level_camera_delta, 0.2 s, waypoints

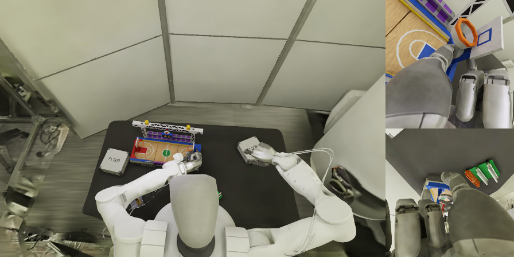R 325 1101 530, -23 91 34, 53 41 -74, 34, tips -51 -69 198, -47 -110 198, -28 -73 99, -8 -77 94, 10 -84 84. L 35 1187 600, 14 18 97, 99 1 -15, 12, tips -46 82 191, -45 102 189, -28 77 99, -7 79 94, 11 85 83. Camera 1320, 2 84 54, 100 -2 0

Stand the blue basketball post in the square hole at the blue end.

R500500500500500500502t500500500i500500500r500500500 L500503500500500500488m500500500r500500500
